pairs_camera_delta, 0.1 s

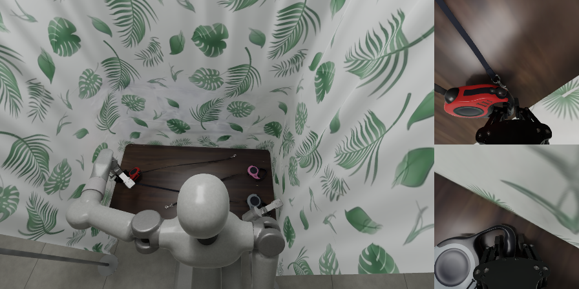R 294 407 1355, 48 19 86, 48 76 -44, 35. L -567 219 1401, 1 54 84, -63 66 -42, 13. Camera 1388, 2 -51 -86

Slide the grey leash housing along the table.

R: position x=+0 y=+0 z=+0 rotation rx=-0.1 ry=+0.0 rz=+0.0 grip=+5 | L: position x=+3 y=-32 z=+17 rotation rx=+4.8 ry=-3.4 rz=+4.5 grip=-13
